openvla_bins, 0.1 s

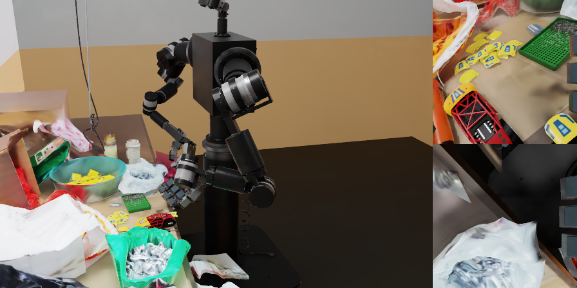R -208 86 2275, -55 83 12, -29 -32 90, 74, tips -111 -55 137, -131 -139 139, -105 -158 137, -81 -176 130. L -169 227 1815, -68 70 -22, -50 -22 84, 89, tips -111 51 140, -139 149 136, -114 170 136, -90 190 128. Base. Head 0 68. Camera 911, 0 -94 -34

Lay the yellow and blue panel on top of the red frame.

128 128 128 128 128 128 164 128 128 128 128 128 128 128 128 128 128 128 128 130 130 139 138 133 149 155 128 128 128 125 132 128 126 131 128 125 132 128 128 128 128 128 128
